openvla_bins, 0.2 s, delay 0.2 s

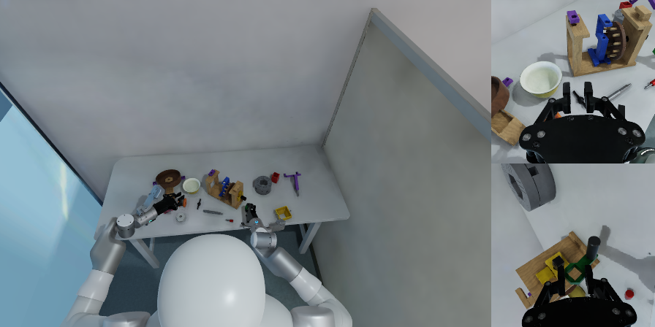R 13 212 1204, -21 -31 93, -19 94 27, 25. L -293 148 1149, 64 -37 68, 75 52 -42, 15. Camera 1142, 1 -63 -78

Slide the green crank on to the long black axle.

128 124 132 123 129 134 0 128 128 128 128 128 128 51
